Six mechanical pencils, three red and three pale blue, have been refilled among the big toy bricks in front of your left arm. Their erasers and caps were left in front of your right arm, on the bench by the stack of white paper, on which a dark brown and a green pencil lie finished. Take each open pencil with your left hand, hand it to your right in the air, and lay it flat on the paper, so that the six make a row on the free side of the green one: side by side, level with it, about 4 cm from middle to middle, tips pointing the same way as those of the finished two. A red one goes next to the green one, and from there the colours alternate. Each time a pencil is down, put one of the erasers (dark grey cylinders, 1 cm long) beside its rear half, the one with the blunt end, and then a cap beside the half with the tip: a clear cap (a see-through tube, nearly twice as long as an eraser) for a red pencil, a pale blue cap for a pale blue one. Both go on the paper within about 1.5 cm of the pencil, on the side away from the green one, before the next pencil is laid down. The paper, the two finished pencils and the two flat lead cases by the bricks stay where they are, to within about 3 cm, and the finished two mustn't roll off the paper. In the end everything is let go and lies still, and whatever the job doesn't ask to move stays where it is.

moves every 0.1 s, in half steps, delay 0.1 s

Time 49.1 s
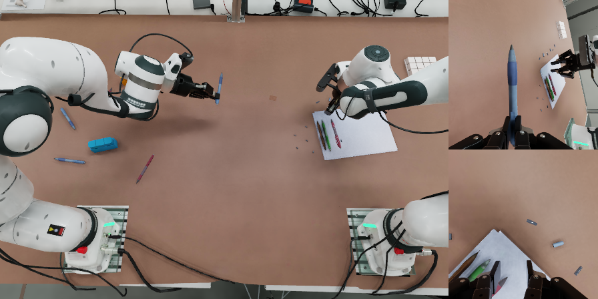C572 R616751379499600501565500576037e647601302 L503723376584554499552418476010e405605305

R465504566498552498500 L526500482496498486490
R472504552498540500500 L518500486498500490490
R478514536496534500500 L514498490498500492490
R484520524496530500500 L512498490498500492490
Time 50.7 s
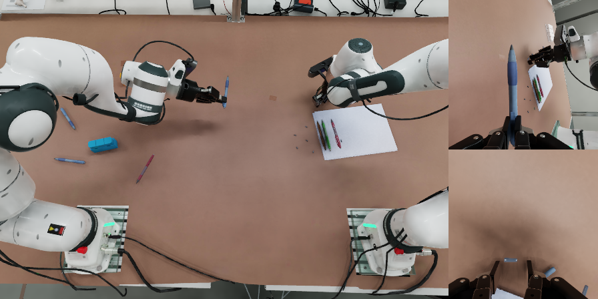C572 R611759389500600499587501549037e643610313 L509723373589546498545413480010e406607307

R488494506
R490494504
R494498502
hold
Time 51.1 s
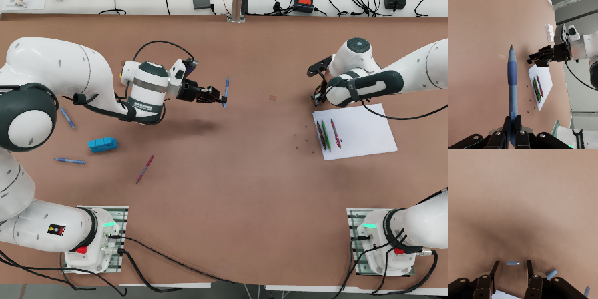C572 R610759390500600500588500548037e643610313 L509723373589546498545413480010e406607307

hold
R502502500
hold
R502504498
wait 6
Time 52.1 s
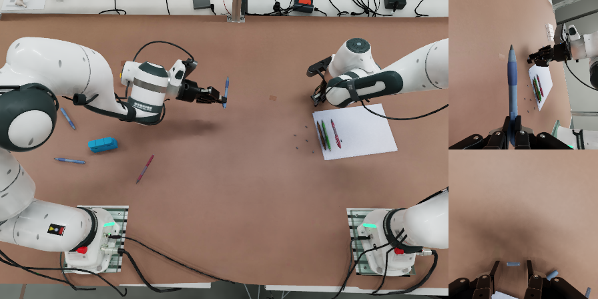C572 R610759390500600500588500548037e643611314 L509723373589546498545413480010e406607307

R500500500500500500462
R500500500500500500462
R500500500500500500463
R500500500500500500481
